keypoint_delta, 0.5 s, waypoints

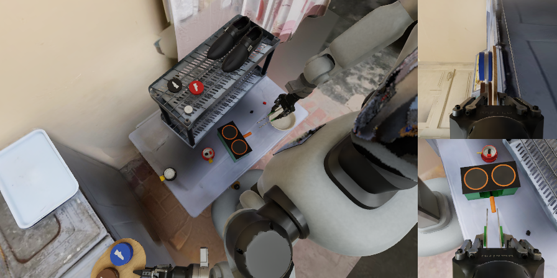R 303 887 437, -29 95 -12, -37 0 93, 37. L -244 826 -180, -100 0 8, 0 100 -1, 19. Camera 1091, 0 94 34, 100 0 0

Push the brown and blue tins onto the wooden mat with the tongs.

R500500500498500504502500495 L548490506502518504497509502
